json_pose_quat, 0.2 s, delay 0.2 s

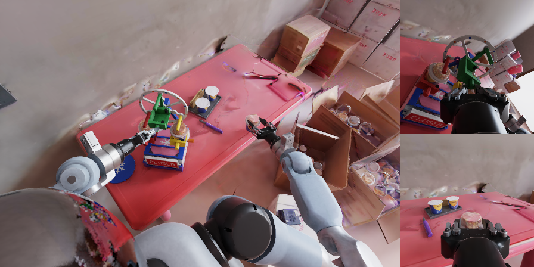R 310 -660 92, 93 -25 -26, -26 -97 -1, 54. L 421 -229 253, 31 -86 -41, -49 -51 71, 16. Camera -22 -100 883, 44 -33 -83, -59 -81 0
{"right": {"position": [0.310, -0.660, 0.092], "rotation": [0.075, 0.787, -0.106, 0.603], "gripper": 0.054}, "left": {"position": [0.421, -0.229, 0.253], "rotation": [0.474, 0.826, -0.142, 0.269], "gripper": 0.016}}

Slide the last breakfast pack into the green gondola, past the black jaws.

{"right": {"position": [0.312, -0.649, 0.104], "rotation": [0.066, 0.795, -0.106, 0.593], "gripper": 0.014}, "left": {"gripper": 0.000}}
